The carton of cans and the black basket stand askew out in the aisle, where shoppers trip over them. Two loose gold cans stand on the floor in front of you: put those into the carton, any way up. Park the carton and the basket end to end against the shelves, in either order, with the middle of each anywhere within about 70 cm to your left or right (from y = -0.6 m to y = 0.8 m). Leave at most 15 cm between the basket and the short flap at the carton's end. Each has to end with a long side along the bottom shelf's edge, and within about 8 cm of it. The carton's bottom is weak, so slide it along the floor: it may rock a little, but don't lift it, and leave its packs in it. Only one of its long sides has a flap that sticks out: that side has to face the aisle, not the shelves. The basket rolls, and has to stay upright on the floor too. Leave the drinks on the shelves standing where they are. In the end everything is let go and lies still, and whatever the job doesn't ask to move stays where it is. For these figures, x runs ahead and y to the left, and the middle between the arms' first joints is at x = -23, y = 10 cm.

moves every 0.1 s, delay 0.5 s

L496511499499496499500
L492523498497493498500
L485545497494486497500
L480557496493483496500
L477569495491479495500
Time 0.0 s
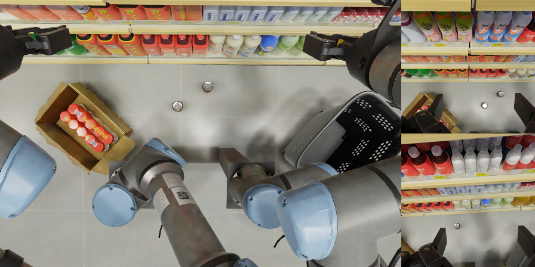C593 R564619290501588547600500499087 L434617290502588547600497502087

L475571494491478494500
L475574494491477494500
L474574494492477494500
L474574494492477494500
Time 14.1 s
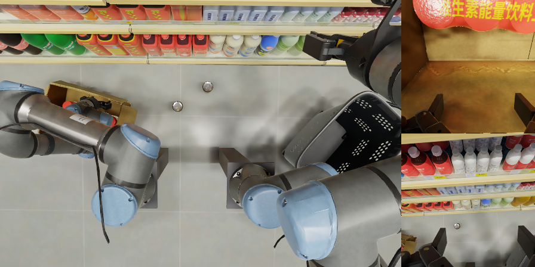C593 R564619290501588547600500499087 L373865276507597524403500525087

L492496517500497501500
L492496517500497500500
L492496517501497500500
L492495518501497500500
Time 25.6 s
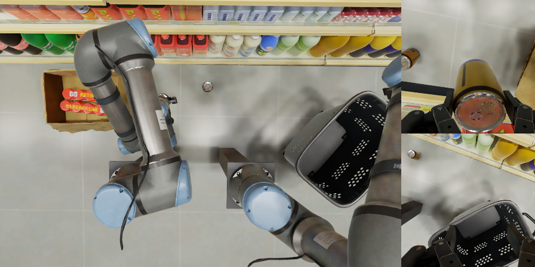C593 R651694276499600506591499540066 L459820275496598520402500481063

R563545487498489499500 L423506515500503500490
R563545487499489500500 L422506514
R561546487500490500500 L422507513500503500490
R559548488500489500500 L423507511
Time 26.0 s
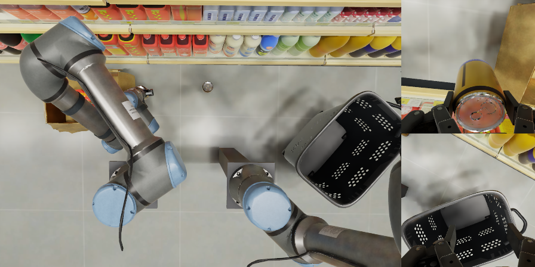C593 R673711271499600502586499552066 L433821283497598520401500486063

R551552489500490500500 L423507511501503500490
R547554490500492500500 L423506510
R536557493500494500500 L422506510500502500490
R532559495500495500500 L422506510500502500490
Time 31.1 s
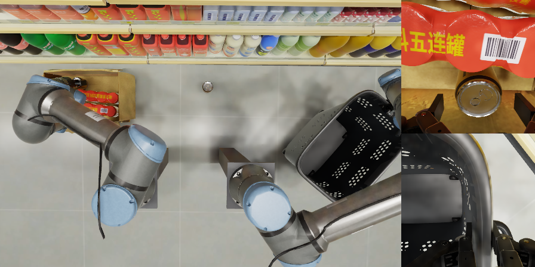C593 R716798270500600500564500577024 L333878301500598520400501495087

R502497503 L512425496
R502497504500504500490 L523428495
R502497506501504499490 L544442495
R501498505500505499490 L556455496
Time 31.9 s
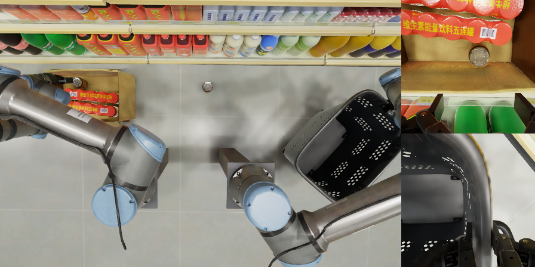C593 R716797270499600500567501574023 L340826297500598520400500496087

R498498509500509500490 L578501495
R499499509500509500490 L579501495
R498499509500510500490 L579502495
R497499509500510500490 L579501496
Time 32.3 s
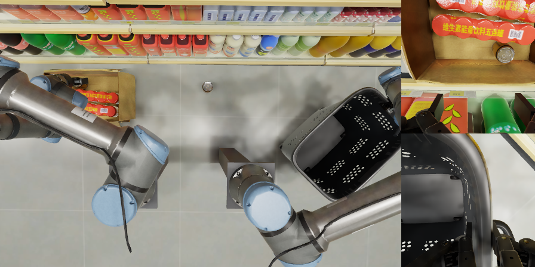C593 R715797272500600500572500569024 L366819295499598520400500496087

R496498509500510499490 L578502495
R495498509500509499490 L578502495
R495498509501509499490 L578503495
R495497509501509500490 L579503495
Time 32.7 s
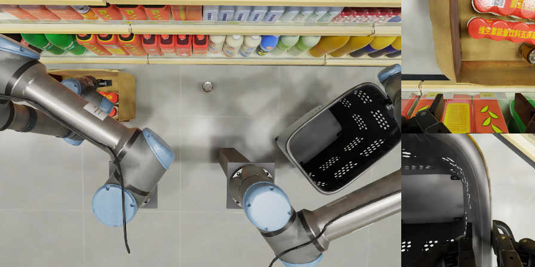C593 R715797274500600500579500562023 L390819293499598520400500497087

R495496509501510500490 L579503495500501500500
R495496510500510500490 L579504494
R494496509500510499490 L578505495
R493496510500509499490 L578506494
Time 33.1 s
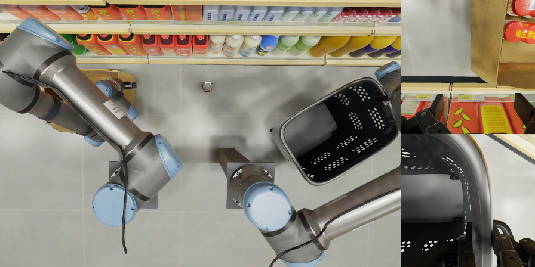C593 R712797277500600500586500551024 L421820291499598520400500497087

R493496509500509499490 L577506495
R493496510500509500490 L577506495
R492496509501510500490 L577507495
R491496509501510499490 L577508496500501500500
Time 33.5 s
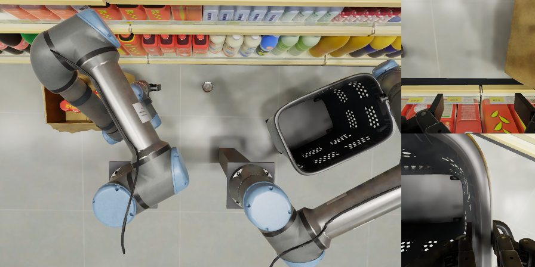C593 R710797280499600500592501540024 L450821289499598521400500498087

R490496509501510499490 L575513498
R490496510500509499490 L573518500
R491496509500509500490 L565531503
R490497509500509500490 L557540505
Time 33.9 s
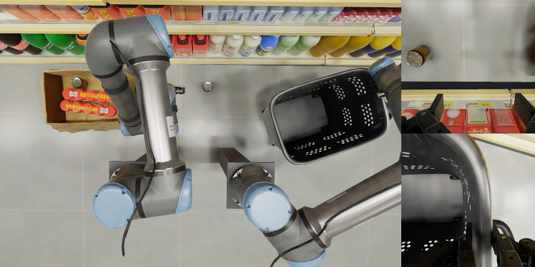C593 R707797283499600499596501529024 L477823286500598520400500498087

R491496508501508499490 L543553507
R491496508501507499490 L533559508
R493496507501506499490 L521564510
R494497506500506500490 L514565509
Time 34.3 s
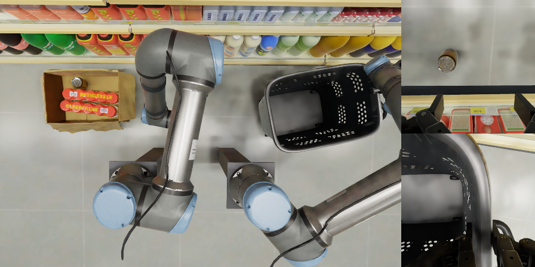C593 R702797286499600500598501518024 L504829286500598520400500499087

R495497505500504500490 L506563510
R496496505500503500490 L503560509
R497496504500503499490 L500547507
R498496504500503499490 L499536505
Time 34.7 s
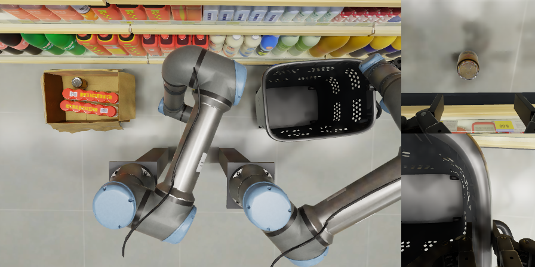C593 R699797288500600500600500508024 L517849289500598521400500499087

R500497503 L499518501
R501497502 L499508500
R502497501 L499501498
R502497501
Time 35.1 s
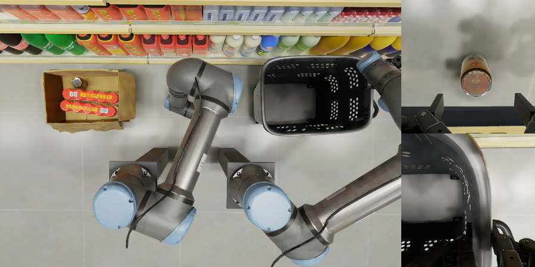C593 R696797289499600500600501504024 L520870293500598521400500498087

R502497501
R502497501
R501497501
R501498501
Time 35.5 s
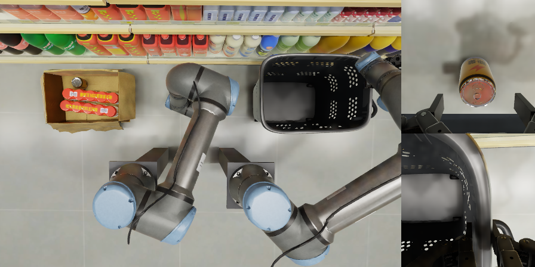C593 R696797290500600499600500502024 L519874293500598520400500498087

hold
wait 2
L499506506
L499511513
L499518513
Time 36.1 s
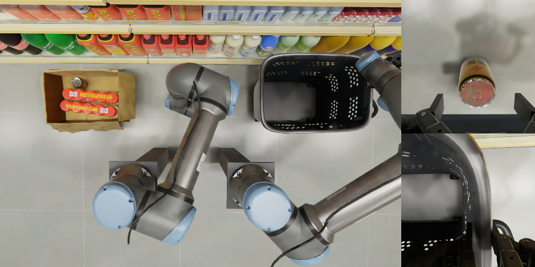C593 R696797290500600499600500502024 L519875293500598520400500499087

L499521508
L499523504
L500523505
L500521504
L500519504
L500511502
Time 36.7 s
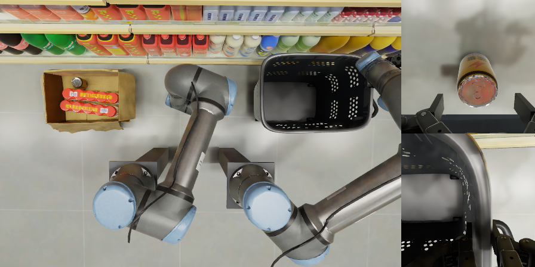C593 R696797290500600500600500502024 L519880297500598520400500499087

L500505501
hold
hold
L500499500500501500460
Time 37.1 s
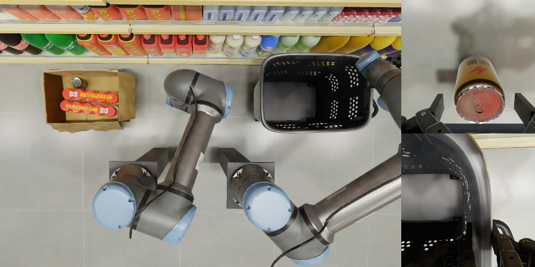C593 R696797290500600500600500502024 L519888299500598520400500499087

L500499500500501500460
L500499500500500500460
L501499502500500500460
L498487501500500500460
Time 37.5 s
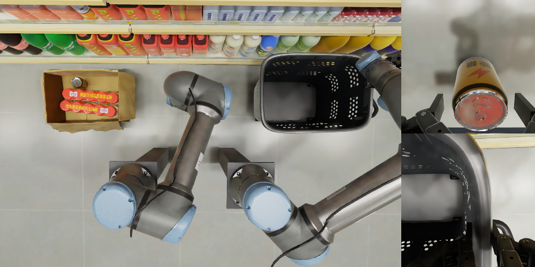C593 R696797290500600500600500502024 L519889299500598520400500499087

L495475501500500500460
R495500500 L490453502500500500460
R491500499 L487440503
R482500499 L484427502
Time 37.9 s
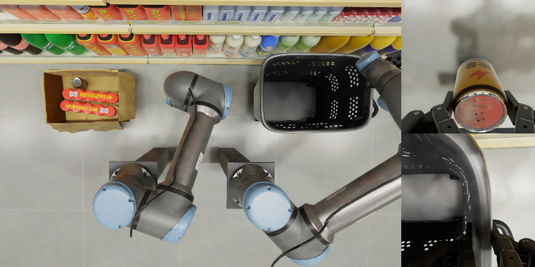C593 R696797290500600500600500502024 L519889299500598520400500499064

R477499499 L483424502
R467499499 L480423501
R461499499 L477424502
R452500498 L470427501
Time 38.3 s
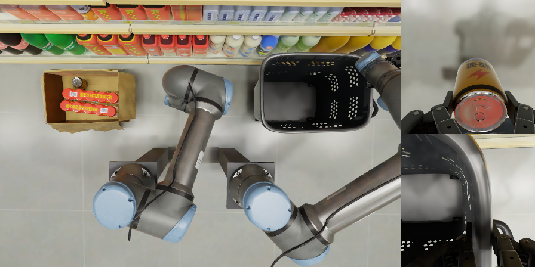C593 R695797290500600500600500502024 L516876299499598519400500499064

R447500499 L464429501
R443500499 L453438500
R442500499 L446445499
R442499498 L434463498
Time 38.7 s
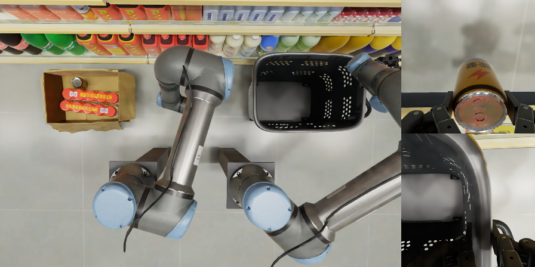C593 R685796290500600500600500502023 L508849299499598519400500499064

R442499498 L428476497501499500490
R443499498 L423492497
R443500499 L423498496
R443500498 L422504496
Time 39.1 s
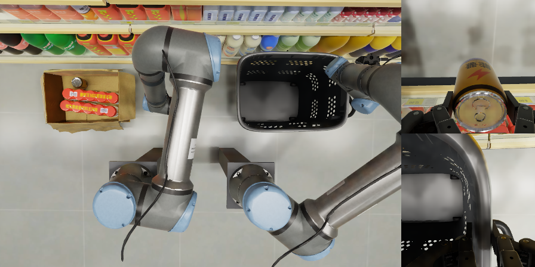C593 R665797291500600500600500502023 L493826299500598519400500499064

R442500499 L422504496
R442500498500501500490 L422506497
R442500499 L423506498500499500490
R443500498 L423508499
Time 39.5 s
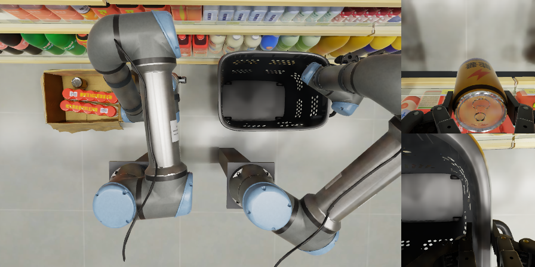C593 R646796291500600500600500502023 L470820299499598521400500498064

R443500498 L423508499
R442500497 L422508500
R442501497 L421507502
R442501497 L421508502
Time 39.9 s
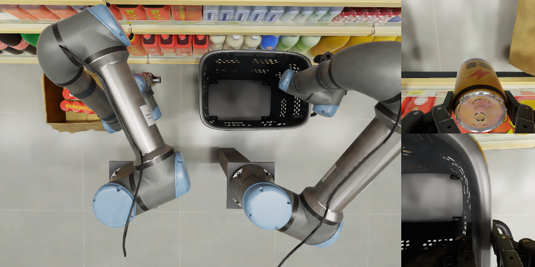C593 R623796291500600500600500501023 L437821299499598520400500498064

R442502497 L421508502500499500490
R442501496 L421508502
R442501496 L421508502
R444501496 L425507502
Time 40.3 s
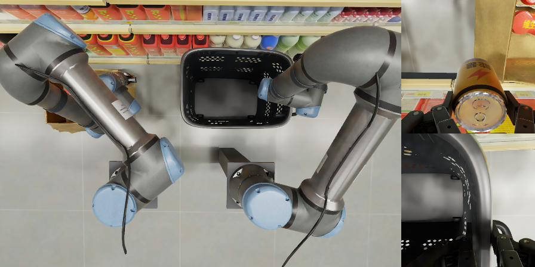C593 R602796292500600500600500501023 L410825299499598520400500497064

R444501497 L430507502
R450501497 L448504502
R454501497 L462503502
R464501497 L484501501
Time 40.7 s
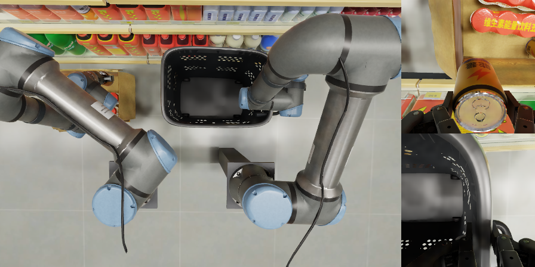C593 R581796293500600500600500501023 L382828300499598520400500496064

R469501497 L492500501
R480501497
R485501497
R494501497
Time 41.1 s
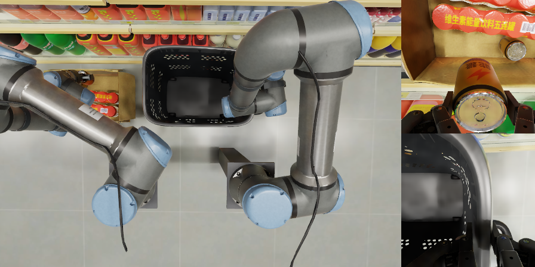C593 R564796293500600500600500501023 L362830301499598520400500496064

R498501497
R502501497
R502501497
R502501497
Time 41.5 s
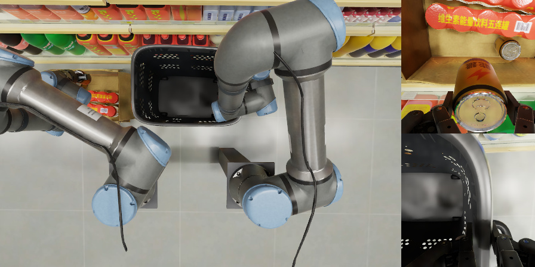C593 R552796293500600500600500501023 L359830302499598520400500496064

R501501498
hold
hold
hold
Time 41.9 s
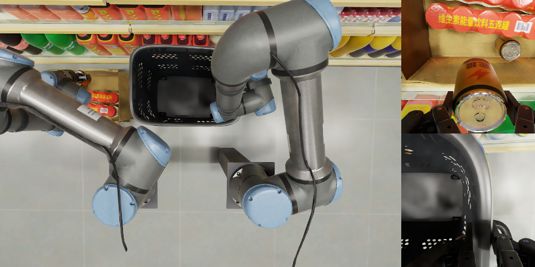C593 R552796293500600500600500501023 L359830302499598520400500496064

hold
L500511500
L500522500
L501540499
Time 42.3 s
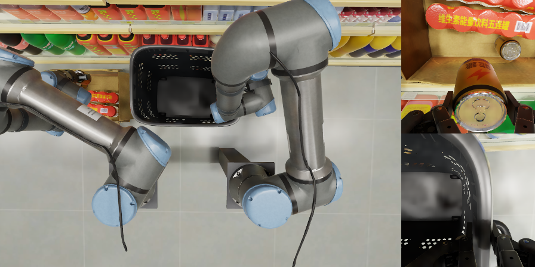C593 R552796292500600500600500501023 L359830302499598520400500496064

L503549498
L503553498
L503549498
L502546499
L503544498
L502542499
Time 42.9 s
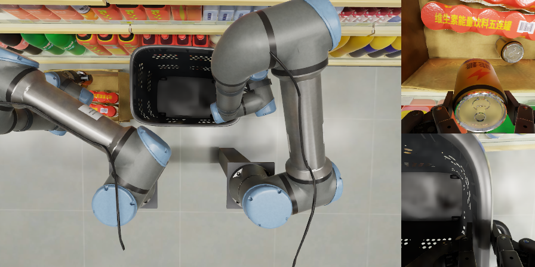C593 R552796292500600500600500501023 L359839302499598520400500496064

L503540498
L502539498
L503538498
L502538498
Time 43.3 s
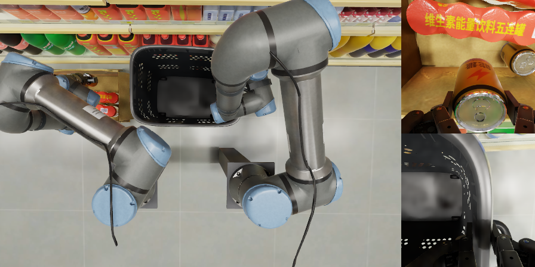C593 R552796292500600500600500501023 L359858302499598521400500496064

L502539498
L503534498
L503529498
L503517498
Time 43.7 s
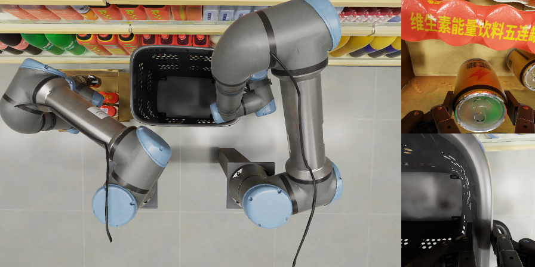C593 R552796292500600500600500501023 L359871302499598521400500496064

L502509498
L502503498
L502502498
L502502499
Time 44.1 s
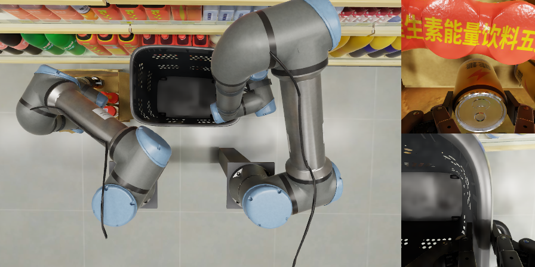C593 R552796292500600500600500501023 L359882302499598521400500496064

L503502498
L502502499
hold
hold
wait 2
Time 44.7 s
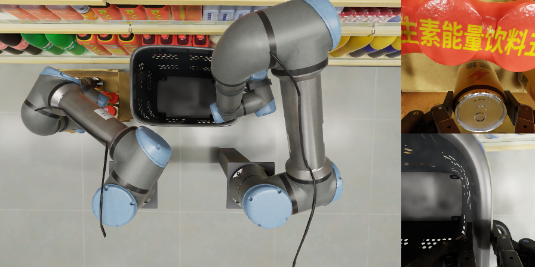C593 R552796292500600500600500501023 L360885302499598520400500496064

R500502500500501500540 L500500500500500500523
R500504500500501500540 L500500500500500500523
R500504501500501500540 L500499500500500500523
R500502501500500500533 L500499500500500500517
R500489501500500500521 L500487499
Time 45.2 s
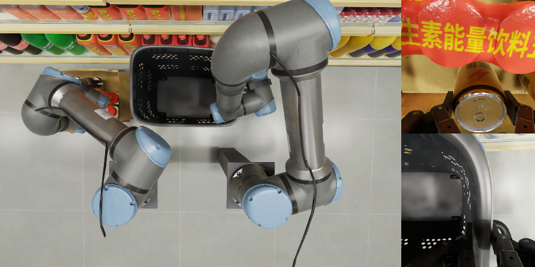C593 R552796292500600500600500501023 L360885301499598520400500496064

R500477500500500500508 L499474499
R500460500 L498452498
R500453501 L497439498
R500448501 L497425498
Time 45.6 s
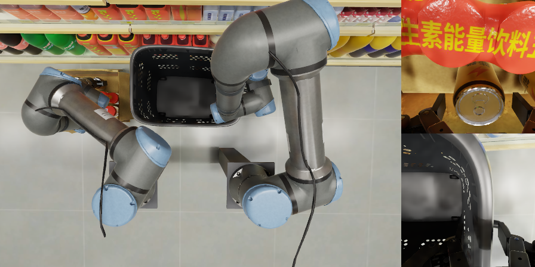C593 R552797293500600500600500500058 L360885301499598520400500496087

R500449501 L497421498
R500459500 L497417498
R500468500 L498418498
R501484500 L498422498
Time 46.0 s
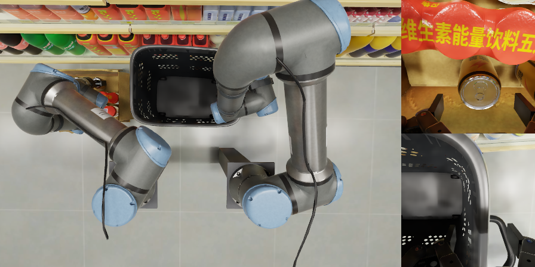C593 R552788292500600500600500500066 L361875300500598520400500496087

R500492501 L497427498
L497444499
L498459499
L499481500
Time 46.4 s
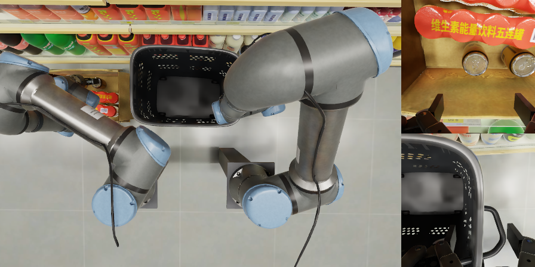C593 R552771292500600500600500500066 L361843299500598520400500496087

L499490500
hold
hold
hold
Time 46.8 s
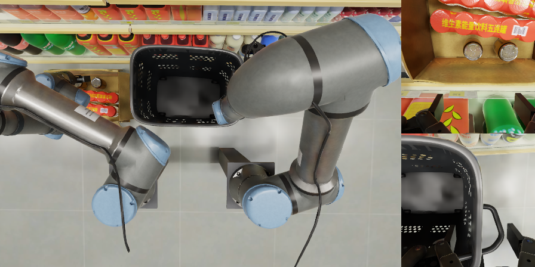C593 R552769292500600500600500500066 L360822299499598520400500496087

hold
hold
hold
hold
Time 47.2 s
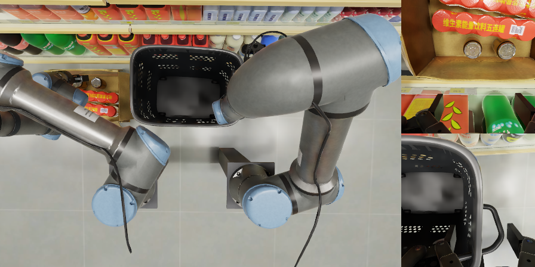C593 R552769292500600500600500500066 L360820298499598520400500496087

hold
hold
hold
hold
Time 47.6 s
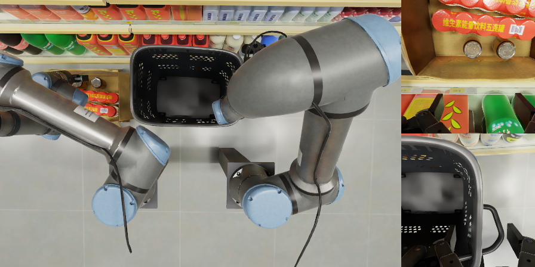C593 R552769293500600500600500500066 L360820299499598520400500496087

hold
hold
hold
hold
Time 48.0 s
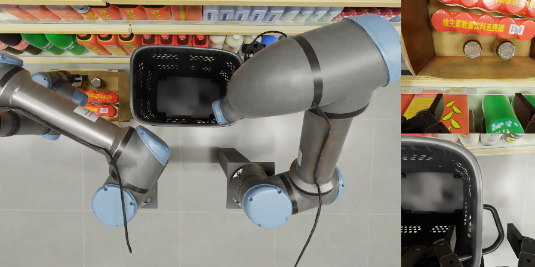C593 R552769293500600500600500500066 L360820299499598520400500496087

done
